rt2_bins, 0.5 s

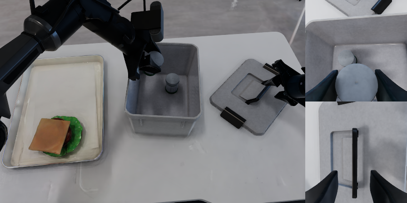R 352 -380 81, 52 12 -84, -65 -58 -49, 36. L 386 -55 189, 8 -59 -81, -98 11 -18, 40. Camera 10 -15 609, 53 -5 -85, -9 -100 0

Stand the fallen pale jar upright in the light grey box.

0 128 128 128 128 128 128 162 116 102 110 116 155 127 187
